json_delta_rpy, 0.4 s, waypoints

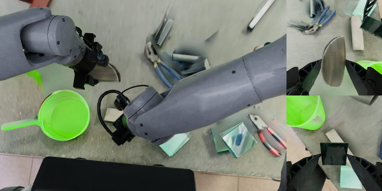R 174 28 79, 3 21 -98, 77 -63 -12, 69. L 312 130 90, 1 -28 -96, -100 8 -4, 57. Camera 93 -16 903, 19 2 -98, 9 -100 0

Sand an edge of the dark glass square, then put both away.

{"right": {"position": {"x": 35.6, "y": -23.0, "z": 26.0}, "rotation": {"roll": 7.6, "pitch": -6.4, "yaw": 11.9}, "grip": 0.35}, "left": {"position": {"x": -23.3, "y": -32.8, "z": 32.3}, "rotation": {"roll": -10.7, "pitch": -1.5, "yaw": 3.3}, "grip": 0.21}}
